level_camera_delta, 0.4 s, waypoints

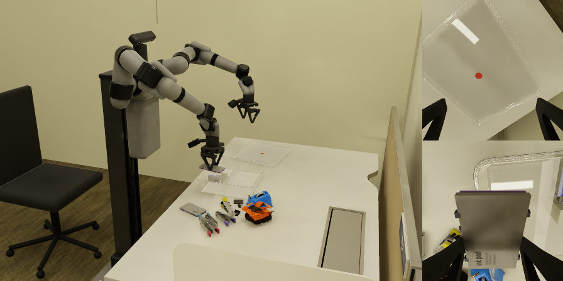R 9 720 1664, 2 100 -6, 42 5 90, 55. L 191 654 2123, 0 100 0, -42 0 91, 89. Camera 850, 0 34 94, 100 0 0

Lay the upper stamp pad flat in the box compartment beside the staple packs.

R506513531505491498489 L500500500
